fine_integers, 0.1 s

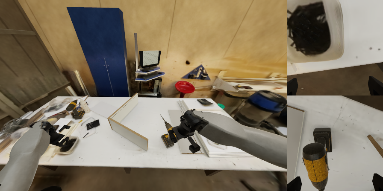R 417 -158 310, 10 4 -99, -32 95 0, 89. L 443 692 154, 0 1 -100, -19 -98 -1, 89. Base. Camera 153 59 821, 82 0 -58, 0 -100 0
41687,-15839,30989,-4853,29959,328,8920,44301,69228,15358,-31215,3036,-40,8909,0,0,0

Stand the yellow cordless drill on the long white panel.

41678,-15827,31008,-4846,29959,356,8920,44302,69231,15358,-31200,3047,-15,8902,1026,-3,0
